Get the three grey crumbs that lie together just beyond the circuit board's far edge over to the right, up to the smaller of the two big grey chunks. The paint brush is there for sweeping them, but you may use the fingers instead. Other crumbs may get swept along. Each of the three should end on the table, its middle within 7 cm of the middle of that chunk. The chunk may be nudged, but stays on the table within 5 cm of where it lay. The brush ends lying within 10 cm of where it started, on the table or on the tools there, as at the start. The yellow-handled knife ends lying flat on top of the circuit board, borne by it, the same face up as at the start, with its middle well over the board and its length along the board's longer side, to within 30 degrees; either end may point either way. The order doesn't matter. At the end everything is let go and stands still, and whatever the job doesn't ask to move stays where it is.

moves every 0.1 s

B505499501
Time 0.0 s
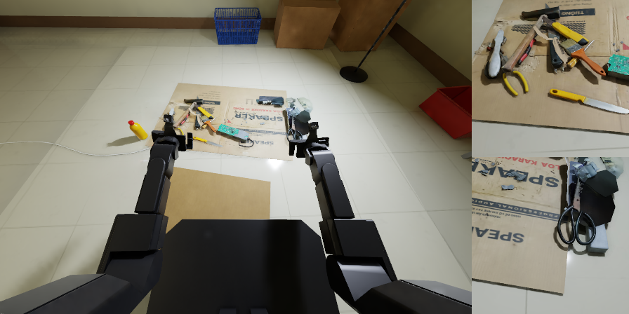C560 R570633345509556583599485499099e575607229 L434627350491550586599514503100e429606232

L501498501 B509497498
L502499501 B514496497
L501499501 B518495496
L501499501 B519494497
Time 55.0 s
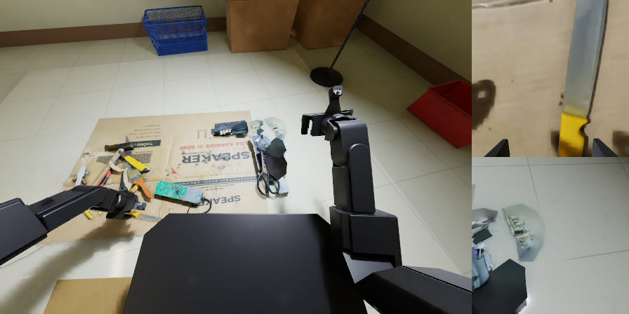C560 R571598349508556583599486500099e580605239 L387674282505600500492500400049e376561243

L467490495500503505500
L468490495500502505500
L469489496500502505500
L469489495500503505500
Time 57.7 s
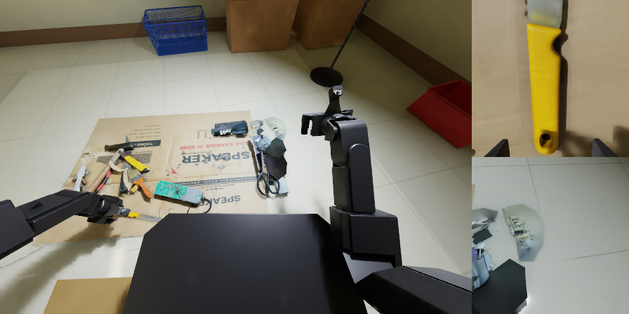C560 R571598349508556583599486500099e580605239 L370675279497600501487500401049e375559244

L523523500499500496500
L519519499499500497500
L517518499
L520516499499501497500
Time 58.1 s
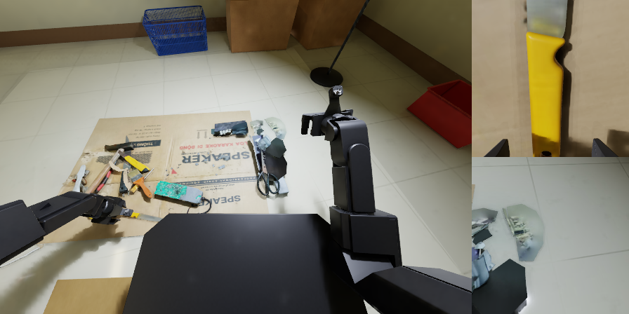C560 R571598349508556583599486500099e580605239 L371679279497600501488500401049e377562245

L521516499499501497500
L521515501499500497500
L521516500499500497500
L522517500500501496500
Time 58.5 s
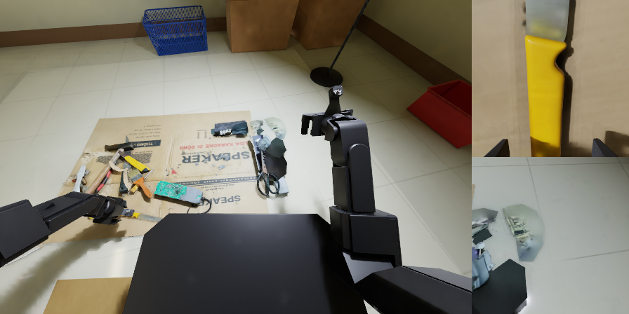C560 R571598349508556583599486500099e580605239 L371680279497600501488501401049e378564246

L521515499499501497500
L520512498498501497500
L521511500499501497500
L521511501500501497500
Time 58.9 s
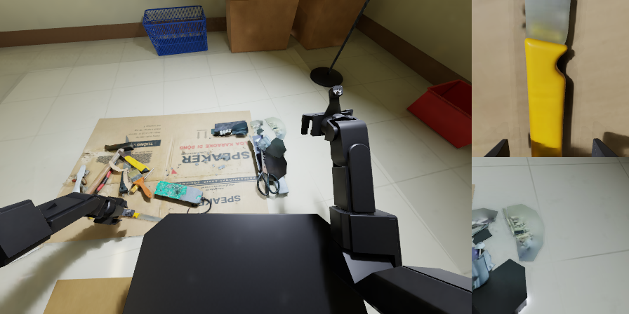C560 R571598349508556583599486500099e580605239 L371681279497600501488501401049e379564246

L521511500500501497500
L517509498
L509505497
L503502497
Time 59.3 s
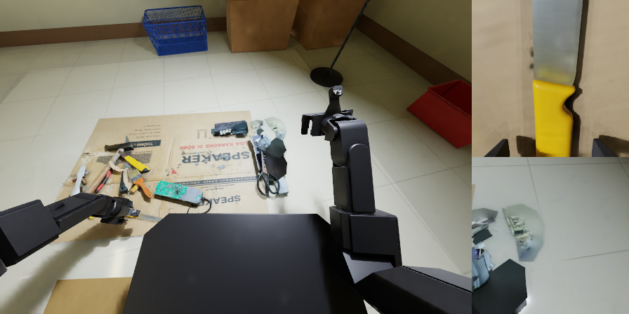C560 R571598348508556583599486500099e580605239 L375683280499600501487501401049e380566247

L502501498
L502501499
hold
hold
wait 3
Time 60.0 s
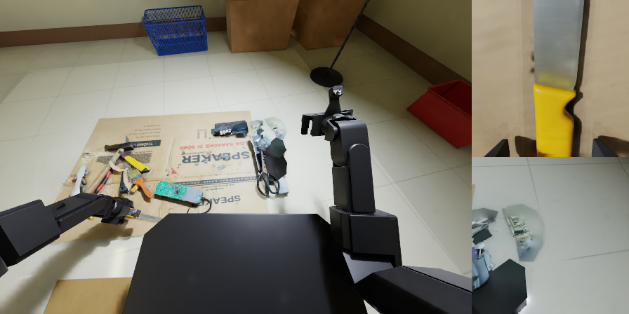C560 R571598349508556583599486500099e580605239 L376684280500600501487501401049e380567247

L500499500500500500460
L500499500500500500460
L499499500500500500465
L499499500500500500481
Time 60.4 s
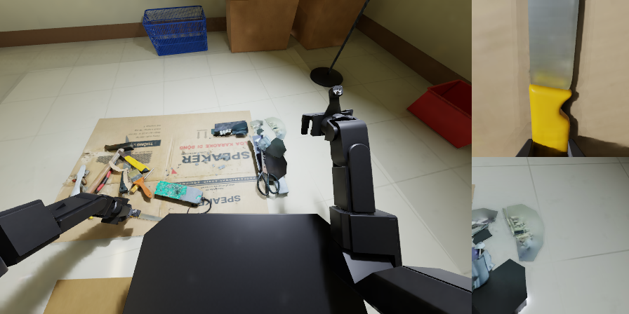C560 R571598348508556583599486500099e580605239 L376684280500600501487501401020e380567247

L499499500500500500481
L499499500500500500481
L499487500
L499476500
L503462506
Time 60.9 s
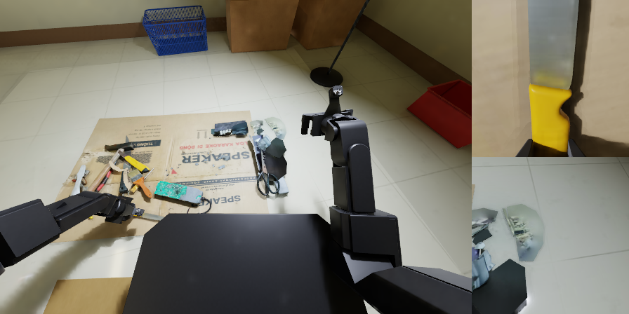C560 R571598348508556583599486500099e580605239 L381681280502600500486500401020e379565246

L492453504
L500462514501502502490
L514477522502503500490
L526486527502503499490
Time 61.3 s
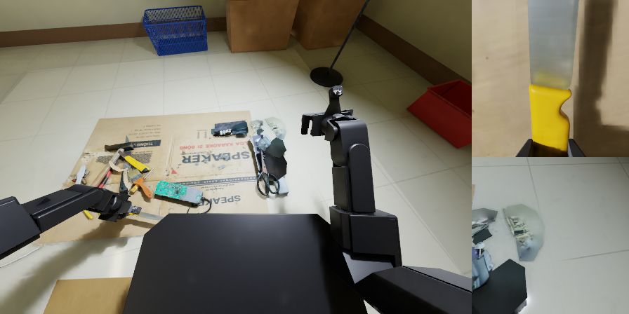C560 R571598348508556583599486500099e580605239 L383672281498600496484496401020e375559245

L518488526503502499490
L528493528504502497490
L531495526502503498490
L539494533503503497490
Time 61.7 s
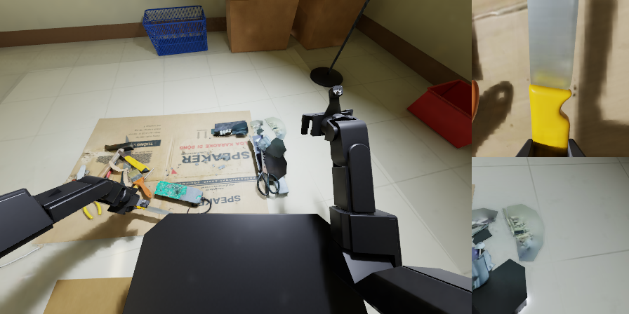C560 R571598349508556583599486500099e580605239 L389671286498600497482496402020e377561248

L530493529504502498490
L529494525502502498490
L528494525501502499490
L536494534503503498490
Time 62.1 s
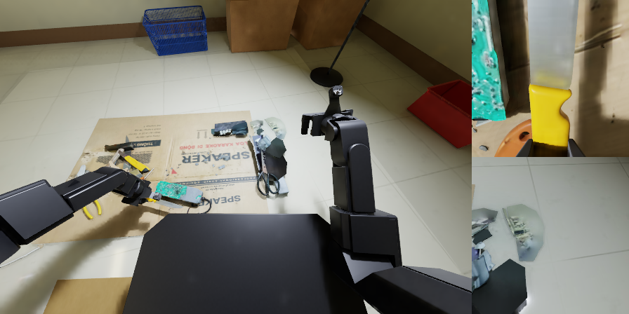C560 R571598349508556583599486500099e580605239 L402670296498600498478497403020e382565253

L527495526503502498490
L522498521502501498490
L518500519501501500490
L522501523
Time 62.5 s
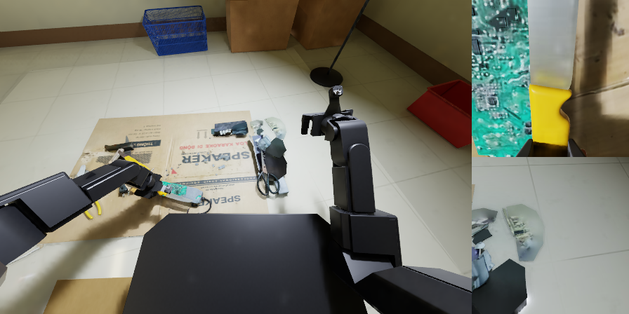C560 R571598348508556583599486500099e580605239 L411670303499600499476499403020e386568258

L521500521501501499490
L509499513
L500503508
L498507505
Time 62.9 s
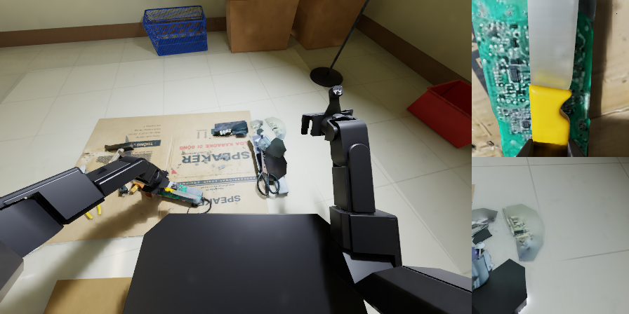C560 R571598348508556583599486500099e580605239 L415672306500600499475499403020e390571261

L500508504
L502506506
L500505507
L499502506
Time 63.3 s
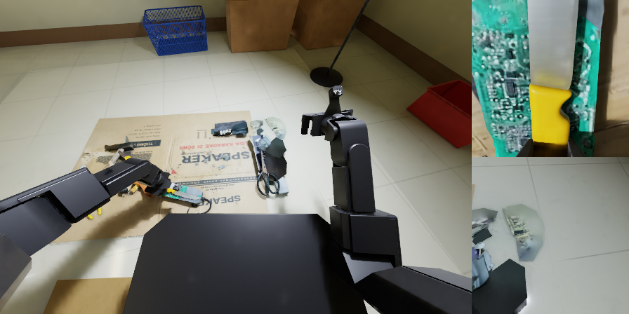C560 R571598348508556583599486500099e580605239 L415675306500600499475499403020e392572263

L500501505
L499501506
L500502505
L500502505
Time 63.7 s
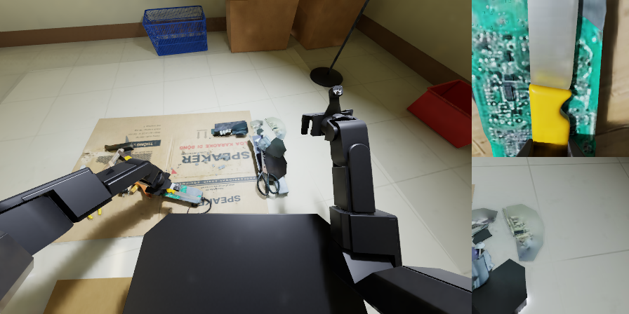C560 R571598348508556583599486500099e580605239 L415676306500600498475499403020e392573263

L500502505
L501502504
L500502504
L500502504
L500502504
L500502504
L500502504
L500502504
L500502504
L500502504
L499502504
L499502504
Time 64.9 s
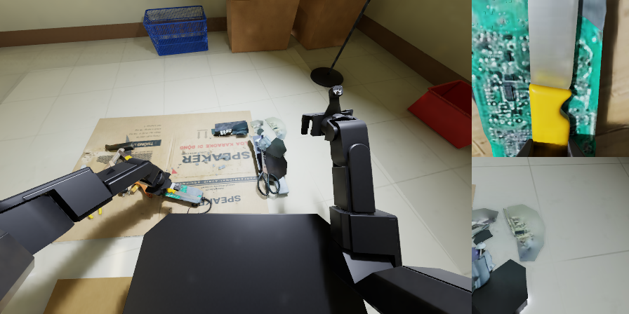C560 R571598348508556583599486500099e580605239 L416676307501600498475499403020e393573263

L499502504
L499502504502501501526
L499502504501501501526
L500502503501500501522
L501499502500500500505
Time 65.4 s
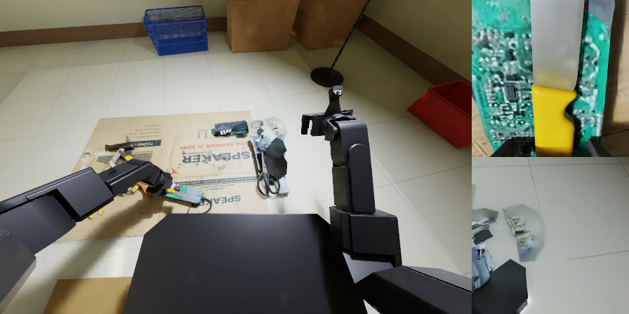C560 R571598348508556583599486500099e580605239 L415677307499600500474500403044e393573264

L500498503
L500498503
L499498502
L499493501
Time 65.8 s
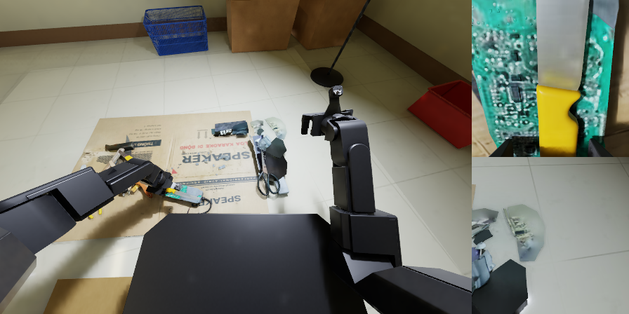C560 R571598348508556583599486500099e580605239 L416677307500600500474500403045e393573264

L499487500
L499477502
L496470503
L486458504
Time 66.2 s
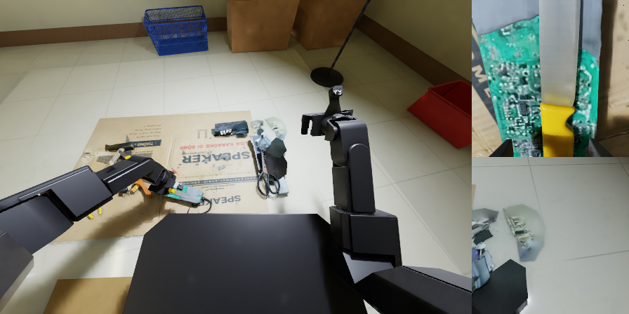C560 R571598348508556583599486500099e580605239 L420671306501600497473498404045e391572263

L481449503503498502500
L484453505503499501500
L488463503
L488479500
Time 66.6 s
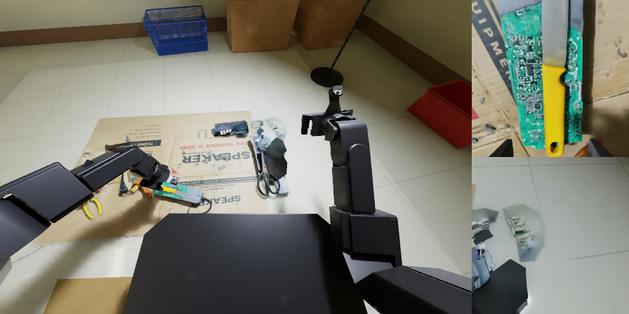C560 R571598348508556583599486500099e580605239 L420658307502600498473498404045e386567260

L486487502
L484491501
L484492500
L484492500
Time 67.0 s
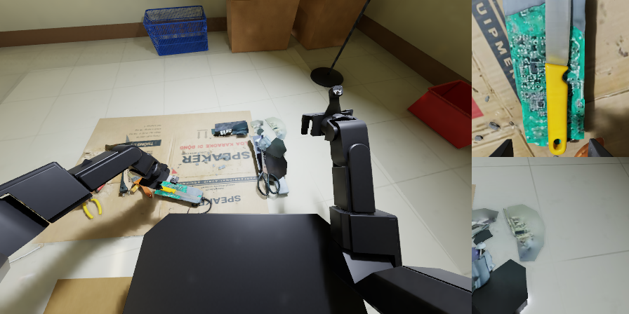C560 R571598348508556583599486500099e580605239 L420657307502600499473499404045e385566259

L484492500
L488494500
L496498499
L499499499
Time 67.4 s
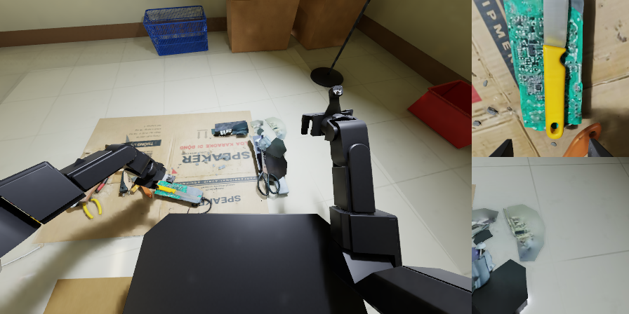C560 R571598348508556583599486500099e580605239 L416655308500600500474500403045e384565258

L498499499
L498500499
hold
hold
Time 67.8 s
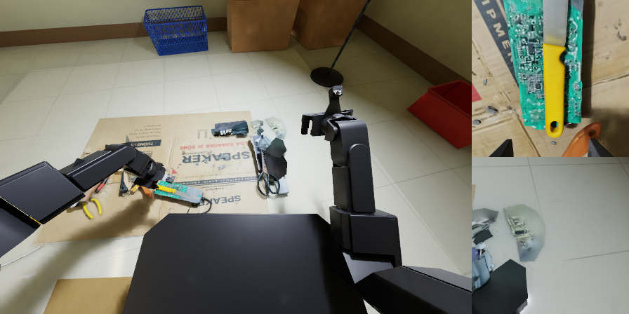C560 R571598348508556583599486500099e580605239 L416655308500600500474500403045e383564258

hold
hold
hold
hold
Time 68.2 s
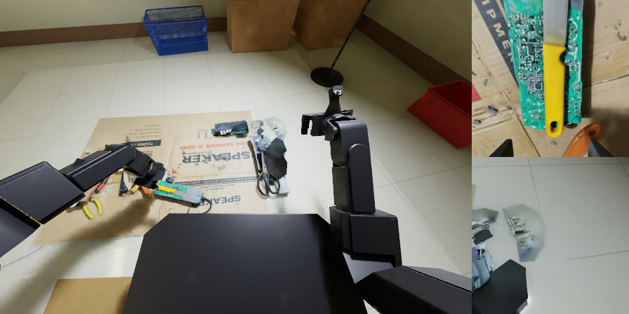C560 R571598348508556583599486500099e580605239 L416655308500600500474500403045e383564258

hold
hold
hold
hold
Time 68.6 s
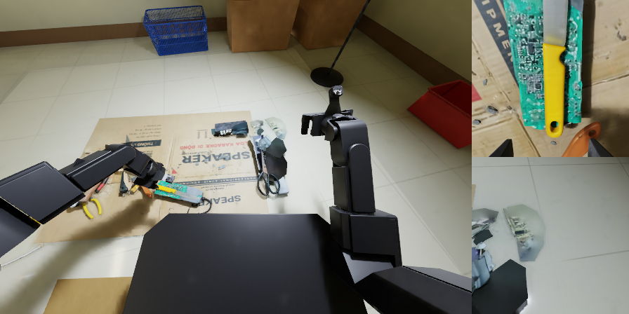C560 R571598348508556583599486500099e580605239 L416655308500600500474500403045e383564258

hold
hold
hold
hold
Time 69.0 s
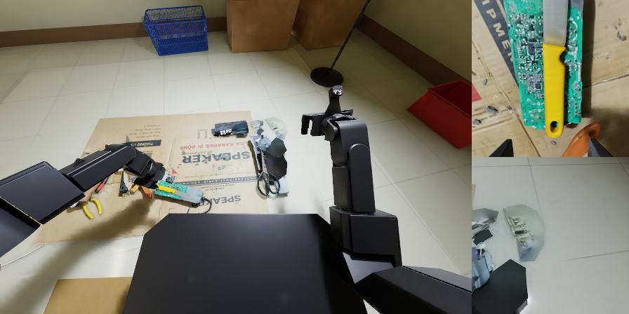C560 R571598348508556583599486500099e580605239 L416655308500600500474500403045e383564258

done
